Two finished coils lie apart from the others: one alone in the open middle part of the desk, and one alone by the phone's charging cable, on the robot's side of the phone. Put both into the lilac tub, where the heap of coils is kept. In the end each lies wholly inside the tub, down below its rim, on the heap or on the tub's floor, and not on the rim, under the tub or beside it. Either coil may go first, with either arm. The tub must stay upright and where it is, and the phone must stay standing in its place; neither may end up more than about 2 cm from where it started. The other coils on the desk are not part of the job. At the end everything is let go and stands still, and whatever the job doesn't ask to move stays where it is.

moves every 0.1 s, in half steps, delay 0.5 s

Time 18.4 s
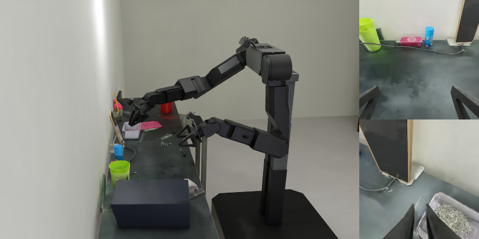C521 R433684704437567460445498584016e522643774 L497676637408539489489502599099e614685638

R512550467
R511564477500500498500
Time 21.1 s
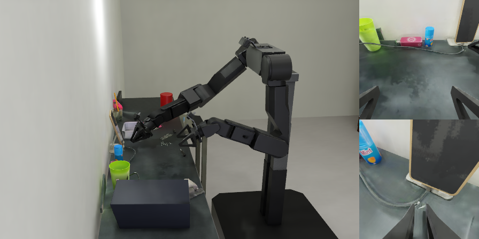C521 R436699687431555453444499583016e524650760 L497676637408539489489502599099e614685638

hold
hold
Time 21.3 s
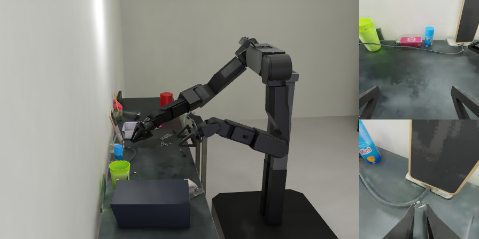C521 R437699687431555453444499583016e524650760 L497676637408539489489502599099e614685638

hold
R496508498500500500495
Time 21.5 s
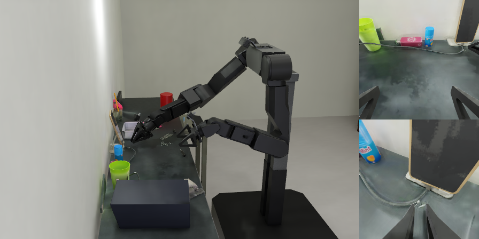C521 R437699687431555453444499583016e524650760 L497676637408539489489502599099e614685638

R494516495500500500495
R494514497
R492508499
R488504501
R488504499
R484498496
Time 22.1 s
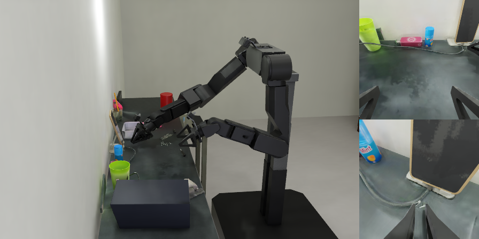C521 R437702686432556453443500582011e524650758 L497676637408539489489502599099e614685638

R484496496
R488498501
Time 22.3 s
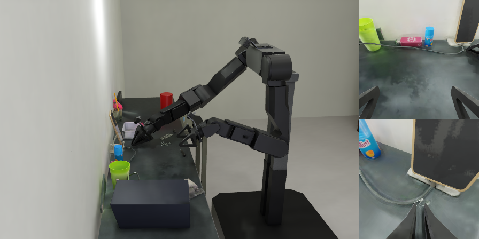C521 R437703686432556453443500582011e524651757 L497676637408539489489502599099e614685638

R492500503
R491500505
